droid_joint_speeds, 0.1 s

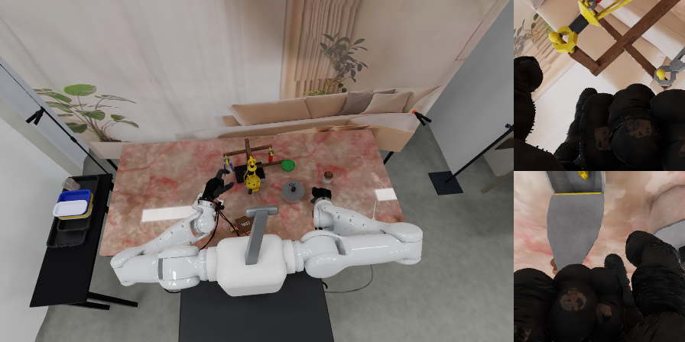R joints -106 0 61 -130 0 50 -16, 361 -335 160, 28 37 -89, -83 56 -3, 17, tips 16 -130 196, 10 -161 194, 8 -122 130, 21 -120 123, 32 -118 111. L joints 73 -32 -31 -122 -6 10 46, 428 73 307, 34 -94 5, 94 34 0, 48, tips -18 113 192, -15 175 195, -1 122 125, 9 123 120, 18 125 101. Camera -197 -17 1426, 50 -3 -86, -9 -100 -2

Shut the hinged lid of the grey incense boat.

[0.16, 0.19, 0.24, 0.22, -0.54, -0.70, 0.83, 0.80, 0.000, 0.000, 0.000, 0.000, 0.000, 0.000, 0.000, 0.000, 0.000, 0.000, 0.000, 0.000, 0.000, 0.000, 0.000, 0.00, 0.00, 0.00, 0.00, 0.00, 0.00, 0.00, 0.47, 0.000, 0.000, 0.000, 0.000, 0.000, 0.000, 0.000, 0.000, 0.000, 0.000, 0.000, 0.000, 0.000, 0.000, 0.000]
